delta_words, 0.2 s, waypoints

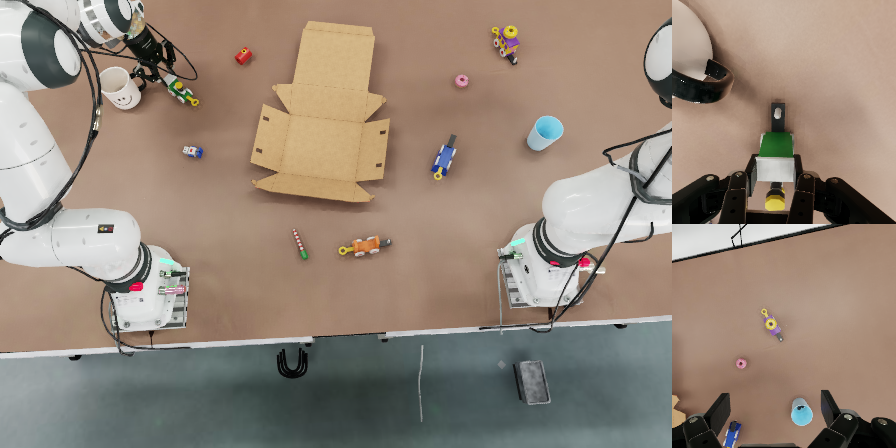R 542 656 874, 3 100 7, 99 -2 -13, 88. L -520 1079 811, 20 97 -15, 61 -1 79, 38. Camera 1139, -1 95 31, 100 1 0

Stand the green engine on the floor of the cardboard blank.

R right 0 open 1 L right 0 close 38
